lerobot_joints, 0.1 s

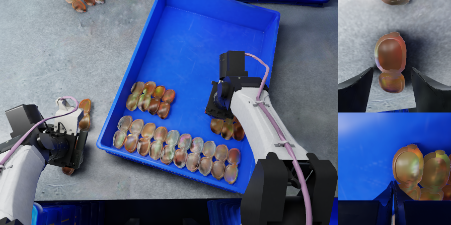R joints -1 114 80 -41 2 17, 394 -151 32, 26 -4 -96, -30 -95 -5, 0. L joints 27 96 54 -36 10 38, 265 275 17, 26 -7 -96, -22 -98 1, 57. Camera 163 17 706, 33 -4 -94, -1 -100 4
{"right_j1.pos": -0.9, "right_j2.pos": 113.6, "right_j3.pos": 80.1, "right_j4.pos": -41.2, "right_j5.pos": 1.8, "right_j6.pos": 16.6, "right_grip.pos": 0, "left_j1.pos": 26.8, "left_j2.pos": 96.3, "left_j3.pos": 54.0, "left_j4.pos": -35.9, "left_j5.pos": 10.1, "left_j6.pos": 38.2, "left_grip.pos": 65}

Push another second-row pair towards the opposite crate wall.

{"right_j1.pos": -1.3, "right_j2.pos": 112.7, "right_j3.pos": 78.4, "right_j4.pos": -41.5, "right_j5.pos": 4.2, "right_j6.pos": 15.5, "right_grip.pos": 0, "left_j1.pos": 26.8, "left_j2.pos": 96.3, "left_j3.pos": 54.0, "left_j4.pos": -35.9, "left_j5.pos": 10.1, "left_j6.pos": 38.2, "left_grip.pos": 64}
